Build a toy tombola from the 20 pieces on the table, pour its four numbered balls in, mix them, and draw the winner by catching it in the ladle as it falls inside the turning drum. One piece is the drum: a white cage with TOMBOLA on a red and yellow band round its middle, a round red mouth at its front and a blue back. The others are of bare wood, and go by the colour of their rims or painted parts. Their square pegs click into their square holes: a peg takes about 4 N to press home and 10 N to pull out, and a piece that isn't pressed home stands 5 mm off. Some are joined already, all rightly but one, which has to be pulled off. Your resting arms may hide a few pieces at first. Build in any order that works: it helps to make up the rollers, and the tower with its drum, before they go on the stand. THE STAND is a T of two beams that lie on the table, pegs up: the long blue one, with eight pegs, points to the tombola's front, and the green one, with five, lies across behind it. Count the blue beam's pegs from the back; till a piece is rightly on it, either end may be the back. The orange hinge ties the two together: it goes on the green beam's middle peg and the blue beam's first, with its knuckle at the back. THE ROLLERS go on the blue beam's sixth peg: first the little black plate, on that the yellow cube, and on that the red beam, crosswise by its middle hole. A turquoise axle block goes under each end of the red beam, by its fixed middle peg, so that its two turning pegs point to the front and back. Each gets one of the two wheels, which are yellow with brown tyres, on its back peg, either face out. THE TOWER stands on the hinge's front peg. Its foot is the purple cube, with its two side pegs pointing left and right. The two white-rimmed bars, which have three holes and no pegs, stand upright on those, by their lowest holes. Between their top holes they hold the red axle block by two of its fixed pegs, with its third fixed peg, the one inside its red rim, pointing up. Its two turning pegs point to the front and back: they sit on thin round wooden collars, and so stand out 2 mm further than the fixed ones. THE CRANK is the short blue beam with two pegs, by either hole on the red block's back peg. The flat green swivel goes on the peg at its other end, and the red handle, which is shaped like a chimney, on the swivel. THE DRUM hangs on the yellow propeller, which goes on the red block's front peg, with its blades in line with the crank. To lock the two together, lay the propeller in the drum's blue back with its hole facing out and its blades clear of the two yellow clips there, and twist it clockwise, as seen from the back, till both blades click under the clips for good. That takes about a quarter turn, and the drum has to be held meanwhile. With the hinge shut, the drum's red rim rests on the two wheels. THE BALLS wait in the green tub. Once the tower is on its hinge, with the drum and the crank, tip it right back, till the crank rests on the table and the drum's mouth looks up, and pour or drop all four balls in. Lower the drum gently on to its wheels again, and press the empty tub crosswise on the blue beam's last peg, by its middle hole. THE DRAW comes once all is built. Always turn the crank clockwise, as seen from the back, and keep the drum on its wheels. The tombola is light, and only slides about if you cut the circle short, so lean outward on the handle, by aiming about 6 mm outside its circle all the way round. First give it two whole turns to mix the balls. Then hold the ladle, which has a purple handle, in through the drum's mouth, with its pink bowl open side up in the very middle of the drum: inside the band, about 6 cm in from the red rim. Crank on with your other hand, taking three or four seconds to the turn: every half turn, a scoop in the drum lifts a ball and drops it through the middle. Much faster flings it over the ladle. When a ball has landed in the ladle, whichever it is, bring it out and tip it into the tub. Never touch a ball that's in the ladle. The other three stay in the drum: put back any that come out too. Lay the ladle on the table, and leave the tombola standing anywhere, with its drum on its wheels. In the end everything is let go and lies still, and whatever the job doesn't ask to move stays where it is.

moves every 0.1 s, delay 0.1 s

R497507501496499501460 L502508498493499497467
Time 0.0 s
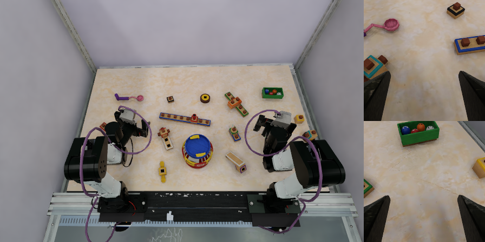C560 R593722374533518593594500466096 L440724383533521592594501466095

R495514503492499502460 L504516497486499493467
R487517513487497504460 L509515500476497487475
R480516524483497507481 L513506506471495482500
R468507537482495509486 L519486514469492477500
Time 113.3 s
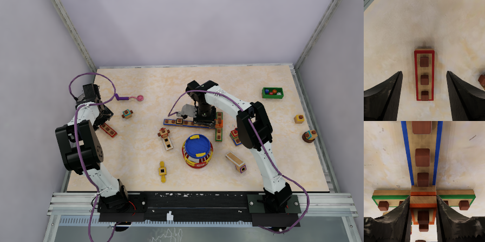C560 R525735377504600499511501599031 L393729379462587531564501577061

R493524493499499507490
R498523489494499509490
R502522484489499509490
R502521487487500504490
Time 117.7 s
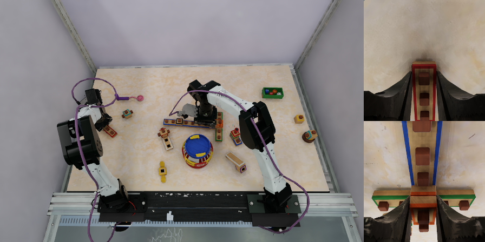C560 R525734377500600499510501599031 L392738380461587531563501577031

L500499500500500500487
L500499500500500500487
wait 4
R500500500500500500514 L500500500
R500500500500500500514 L500501500
R500500499500500500513 L500501499
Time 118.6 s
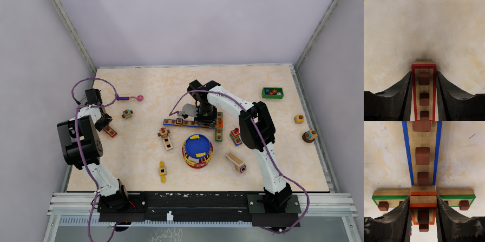C560 R525734377500600499510501599038 L392738380461587531563501577031

R501500499
R502499496498500499500 L501500498499500500490
R503497494497500498500 L501499497498500500490
R502488492496501496500 L502494495497500499490
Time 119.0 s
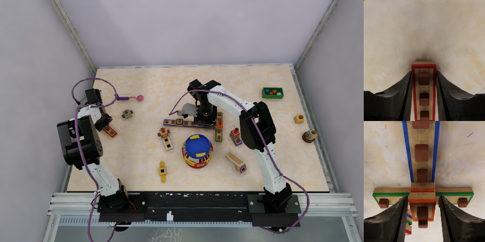C560 R526733377500600499510501599044 L392738380462587531563501577031

R500479492495502495500 L503489493496500499490
R502465500500511494500 L508480494495502497490
R506461505502519492500 L512471495495503495490
R521475513506531490500 L522464507497507492490
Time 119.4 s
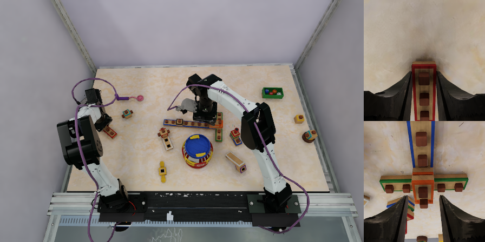C560 R524723378499600501514499599044 L392738378463589528564502577031

R533491522510540488500 L530460519500511489490
R546509523510545486518 L538462527502514486490
R553513526512547486518 L545468528502515485490
R554514526513547487513 L549477525500516484490
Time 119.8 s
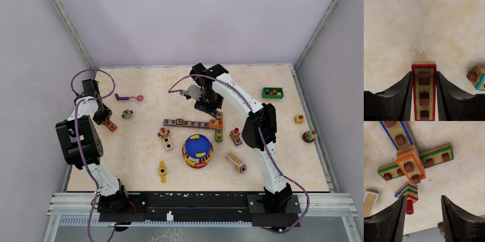C560 R531713382505599510546489588055 L397727384472591531569496573031

R552514524515546488500 L551485522497516483490
R551511523517546489500 L550488522497516483490
R551507524520546490500 L549488524499516484490
R552503524523546490500 L540494521501513488490
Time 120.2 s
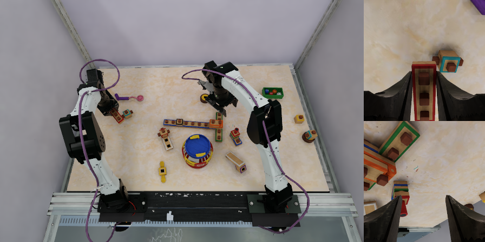C560 R546717387521597513576476560062 L408723393489593535577486563031

R553500524525546490500 L532501519502510492490
R553499522526545490500 L521507511501506495490
R554501521527545490500 L512509509501504498490
R555503519527544489500 L509505507501503499490
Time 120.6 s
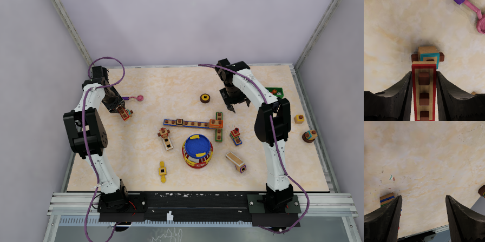C560 R560718390534593517591463519062 L415725396498594535580480557031

R556504519528544489500 L509504504
R556504519529543488500 L509503502
R557504517530543488500 L509503501
R558504515531542487500 L509503501
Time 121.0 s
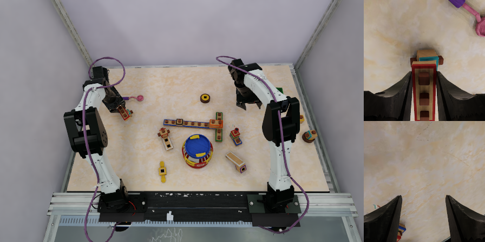C560 R575720392547586518587458474062 L415725397498593535580480557031

R559503513532541486500 L509502501
R560503511532540485500 L509502501
R561502509533540485500 L509502501
R562501506534539484500 L509502500
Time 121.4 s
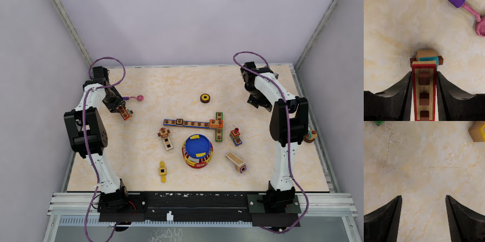C560 R590723393561578516566462435062 L415725397498593536580480556031

R563501503534538483500 L507502500
R563499501535537482500 L504502500
R563498500535536481500
R562498496534534480500
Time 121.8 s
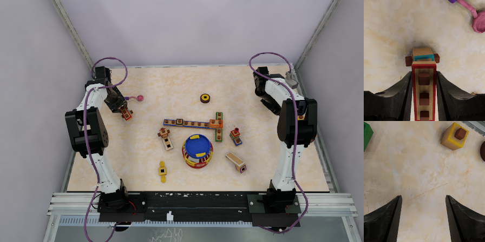C560 R605725390572568510535477409062 L417726397500594535581479555031

R562497492532532480500
R554501491524525482500
R547503492516518485500
R533503495508510488500
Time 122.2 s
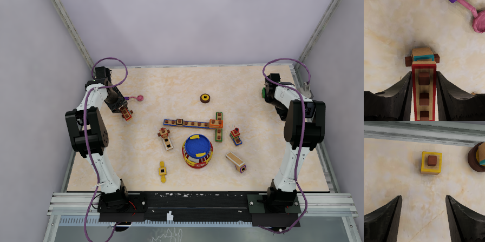C560 R622728386581558502504498400062 L418726397500594535581479555031

R523504495502505490500
R515501496500503491500
R513499496499502491500
R512498496499502491500
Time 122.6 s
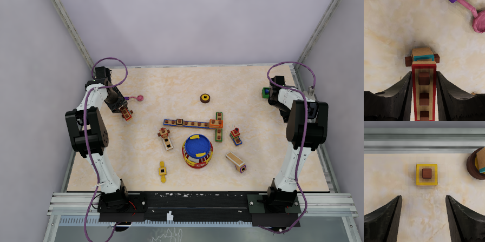C560 R624730385582557502501501400062 L418726397500594535581479555031

R512497496499502491500
R512497496499502491500
R512496496499502491500
R511496496499502492500
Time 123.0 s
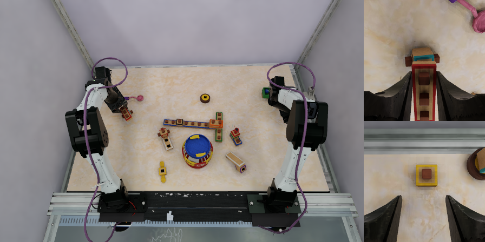C560 R625730385583556502501502400062 L418726397500594535581479555031

R509497497498502494500
R507497498498501496500
R504499499498500497500
hold
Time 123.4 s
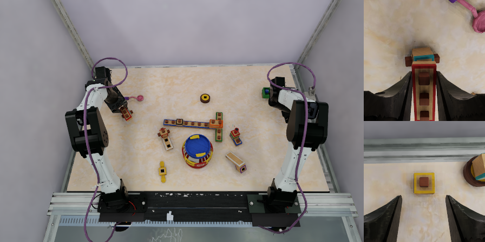C560 R627729384586551500499501400062 L418726397500594535581479555031

R500502501
R499503501
R498504501
R498504501
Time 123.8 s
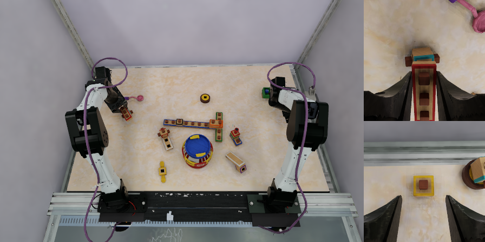C560 R628728384587550500499501400062 L418726397500594535581479555031

R498504501
R498504501
R498503501
R499504500
R499503500
R499502500
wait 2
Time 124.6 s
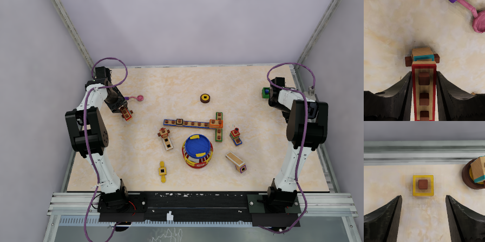C560 R628729384587550499499500400062 L418726397500594535581479555031

L500501501
L500502501500499499490
L500504501
L499505501
L500506501
L501506499
L501506498
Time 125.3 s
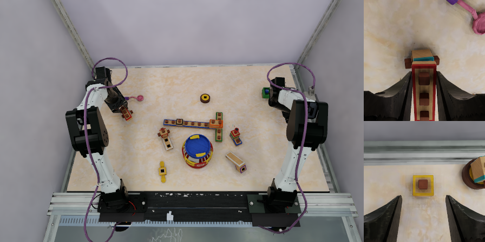C560 R628729384587550499499500400062 L417727398500593536581479555031

L501506496498500500490
L505507495
L508507493497500498490
L509507492497500498490
L511507491497500497490
L510507491497500497490
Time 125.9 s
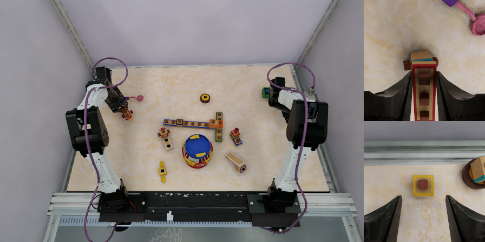C560 R628729384587550499499500400062 L418727398500593536581479554031

L508507492497500498490
L504505494498499499490
L502505495498498500490
L502505495
L502505495
L502505495
L502505495
L502505494
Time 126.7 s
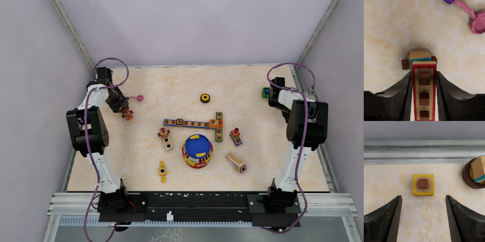C560 R627729384586550500500500400062 L418727398501593536581478554031

L502505494
L502505493
L503505493
L503504493
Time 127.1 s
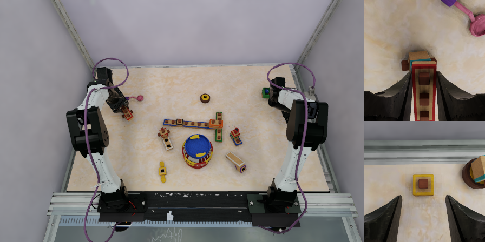C560 R627729384586550500500500400062 L418728399500593537580478555031

L503505493497501500490
L503504493497501499490
L503504493497501499490
L502504493497501499490
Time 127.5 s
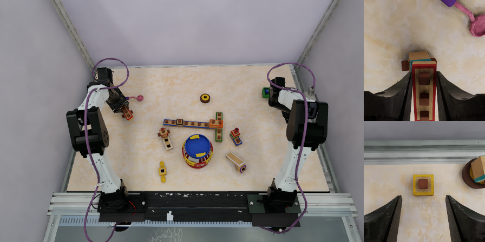C560 R627729384586550500500500400062 L418727399499593538580479555031

L502504493497501499490
L502501495
L501497496498500500490
L500495495497501499490
L498493494497501498490
L496492495497501498490
L495492496498501498490
L495492498
L497492500
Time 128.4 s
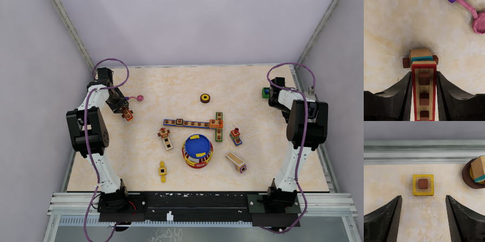C560 R627729384586550500500500400062 L419728396500594534580480556031

L495491506
L495490508503501499490
L495490508503501499490
L495490508503501499490
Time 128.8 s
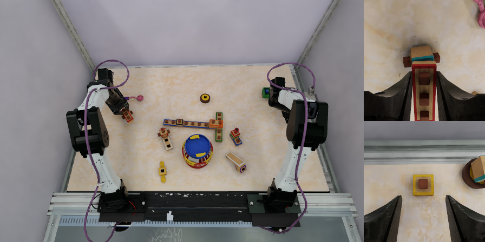C560 R627729384586550500500500400062 L419728395501595532581480556031

L494491508503500500490
L493492508504500501490
L495495506503500501490
L497498504
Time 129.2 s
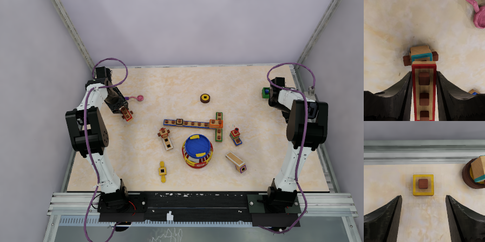C560 R627729384586550500500500400062 L418726396502594533581479555031

L499498504
L499498504
L499498504
L499498504
L499498504
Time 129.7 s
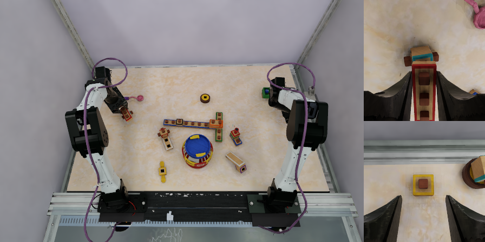C560 R627729384586550500500500400062 L418726396502594534581479555031

L499499502
L500500501
hold
hold
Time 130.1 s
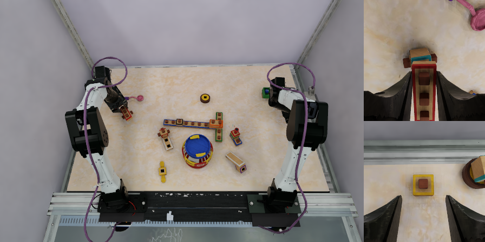C560 R627729384586550500500500400062 L418726397501594535581478554031

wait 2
L499501499500496500490
L498502499500493501490
L499503497500492501490
L500504494499492501490
L501504492499495500490
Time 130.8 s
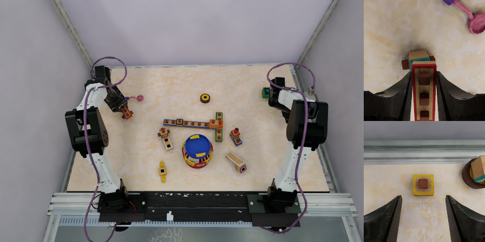C560 R627729384586550500500500400062 L418726398501593536579478557031

L502502491499497500490
L502500494
L501501496
L501501496
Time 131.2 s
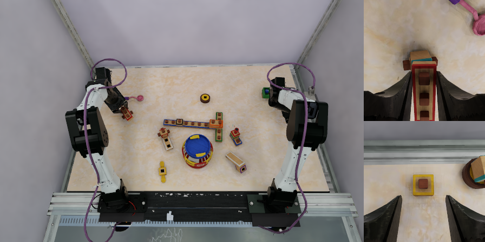C560 R627729384586550500500500400062 L418727397500594535578478558031

L501503495
L501505493
L501506492
L501505492498498501490
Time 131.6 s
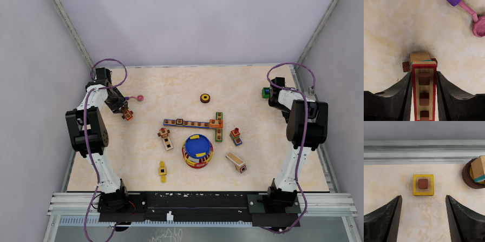C560 R627729384586550500500500400062 L418728398500593536578478558031

L501503492
L504503492
L508503492498499499490
L510503491
L513504490497499498490
L511504490497499499490
L510504490497499499490
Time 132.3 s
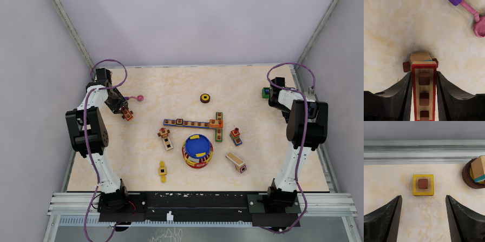C560 R627729384586550500500500400062 L418728397500593536578477559031

L507504491498499500490
L506503492498499501490
L506503492
L506503492
L506503492
L507503492
L506503492
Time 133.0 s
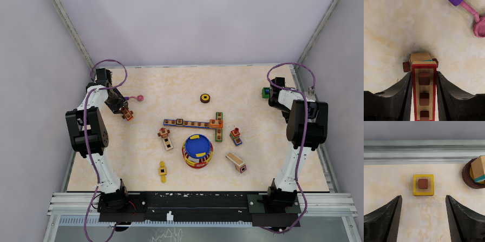C560 R627729384586550500500500400062 L418728397499593536577478559031

L505503492
L504503493
L504503494
L503503495
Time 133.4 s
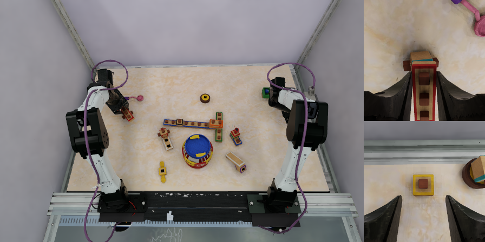C560 R627729384586550500500500400062 L418728397498593536577479560031

L503503495
L503503495
L503503495
L503503496
L502502497
L502502497
L502502497
L502502498
L502502498
L501503498
L501502498
L501502498
L501502498
L501502498
L501502498
L501502498
L503502497
L504501496
L505501495
L505501495
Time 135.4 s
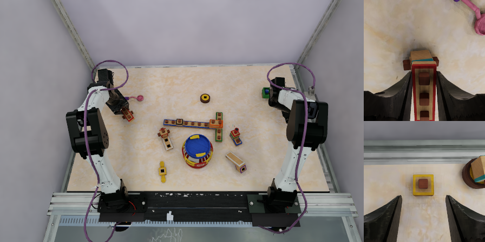C560 R627729384586550500500500400062 L419728396498593536577479560031

L504502497
L502503499
L499503502
L498502502
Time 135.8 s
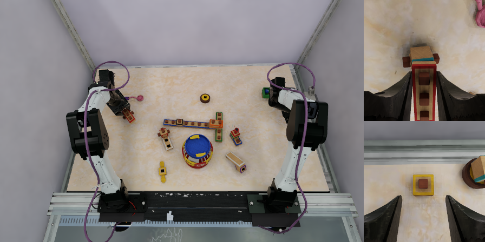C560 R627729384586550500500500400062 L421728394499594534578479560031

L498502502
L498502502
L498503502
L498502502
L498502502
L498502502
L498502502
L498502502
L498502502
L498502503
L498502502
L499501502
L499500501
L499500502
L498500503
L497501503
L496501504
L496501504501499501490
L496502505
L496502505
L496503505
L496503504
L496503504
L496504504
L496504503
L497504503
L497504503
L497504503
L497503503
L497504503
L497504503
L497504503
L497503503
L497504503
L497504503
L497504503
L496500502500497501490
L496497502500495502490
L495496503501496505490
L493495505501497508490
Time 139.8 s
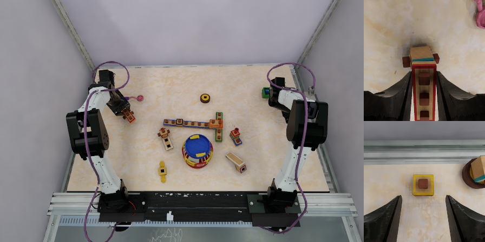C560 R627729384586550500500500400062 L421728394499594535576479561031

L493494505502498512490
L491492506503498516490
L492491506504498519490
L491490506505498520490
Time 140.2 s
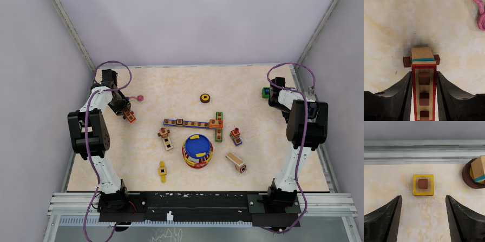C560 R627729384586550500500500400062 L421728395492594534577484562031

L493490505505498519490
L493490505506498518490
L495491505505498515490
L497492505505499512490
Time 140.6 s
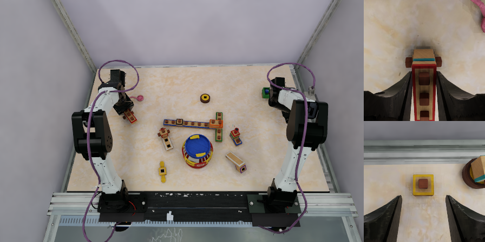C560 R627729384586550500500500400062 L421727395475590536579497561031

L497493505504499508490
L498494504504499505490
L499495503504500503490
L500496502503500501490
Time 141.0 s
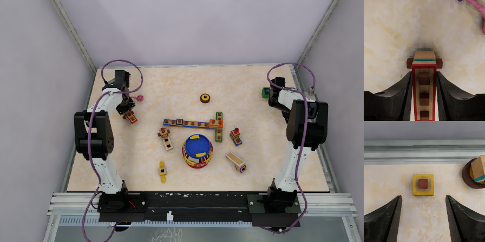C560 R627729384586550500500500400062 L421727395470588537579501561031

L500496501
L501497500
L501496500
L501497500
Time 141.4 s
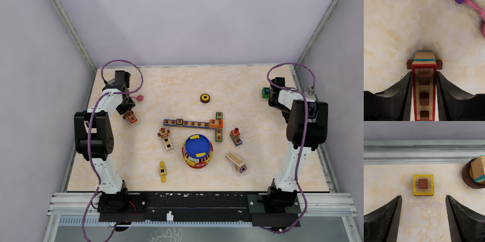C560 R627729384586550500500500400062 L420727395469587538579501561031

L501497500
L501496500
L501497499
L501496500
L501497499
L502496499
L502497499
L502496499
L502496499
L502497499
L502497499
L502496499
L502496499
L502497499
L502496499
L502497499
L501497499
L502496499
L502497499
L502496499
L502496499
L502496499
L501497499
L501495499
L501492499500501500490
L501492499
L501491499
L501491501
L501492501
L501493501
L501494501
L501494501
L501494501
L501494501
L501494501
L501494501
L501494501
L500495501
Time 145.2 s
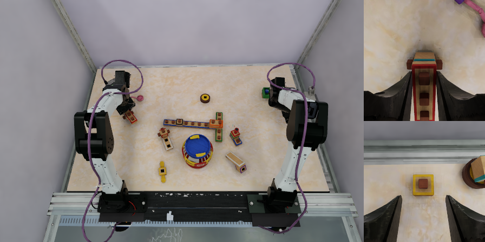C560 R627729384586550500500500400062 L421727395469587538579501561031

L500495502
L499495503
L498495504
L497495505503500501490
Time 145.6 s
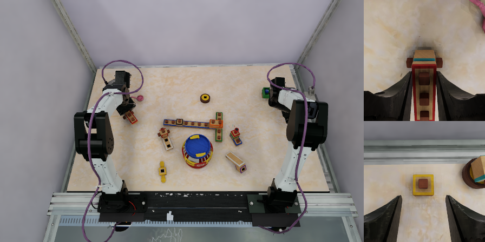C560 R627729384586550500500500400062 L421727394471588537580501560031

L497496505503500502490
L497496505503500502490
L495492505503499501490
L493487505503499501490
L493486505503499501490
L495484505503499501490
L496484507504499501490
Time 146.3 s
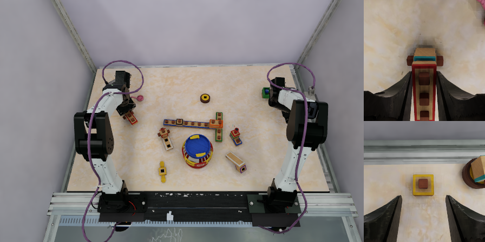C560 R627729384586550500500500400062 L421727393471589536580502560031

L496485508505499501490
L496488508505499501490
L496490508505499501490
L496492508505498501490
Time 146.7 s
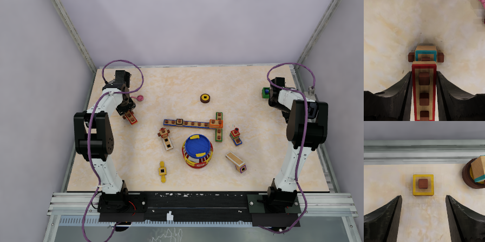C560 R627729384586550500500500400062 L421727393471589535580503560031

L496494509505498501490
L496495508505498501490
L496496508505498501490
L496496509505498501490
L496496509505498501490
L496496508505498501490
L496496508505498501490
L496496508505498501490
L496496507504499501490
L496497505503499501490
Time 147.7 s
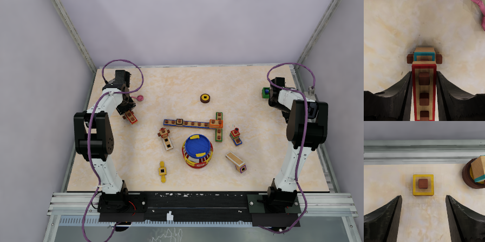C560 R627729384586550500500500400062 L421726394471588537580501560031

L496498502
L496499501
L496499499
L497499498
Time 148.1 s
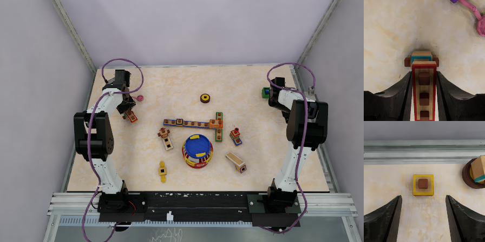C560 R627729384586550500500500400062 L421726396471587539580500560031

L497499498
L498499498
L498499499
hold
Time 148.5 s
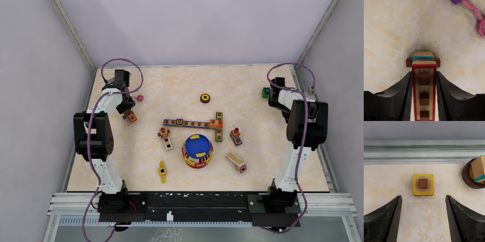C560 R627729384586550500500500400062 L421726396470587539580500560031

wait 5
L501501498
L501502498500502500490
L501503498
L500503498
L500502501
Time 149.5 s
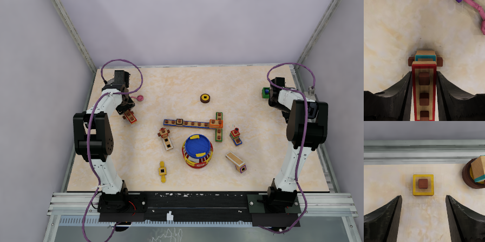C560 R627729384586550500500500400062 L420726395470587538580501560031

L501501503
L501501504
L501501505
L501501504
